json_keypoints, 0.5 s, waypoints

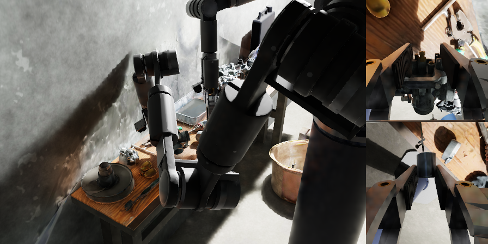R 395 -26 91, -20 22 -95, 63 -72 -30, 22. L 495 105 48, 12 -34 -93, 75 -58 31, 37. Camera -120 886 774, 47 -69 -55, -83 -56 0
{"right": {"points": [419.2, -52.8, 205.2, 382.0, -10.8, 97.1, 408.5, -41.0, 84.4]}, "left": {"points": [480.3, 146.7, 159.7, 516.3, 88.9, 56.9, 473.7, 121.8, 39.1]}}

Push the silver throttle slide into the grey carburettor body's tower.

{"right": {"points": [421.5, -38.1, 201.0, 382.6, 2.8, 93.6, 406.2, -21.6, 81.8]}, "left": {"points": [477.7, 148.6, 156.5, 500.0, 100.4, 48.4, 484.9, 111.8, 42.0]}}
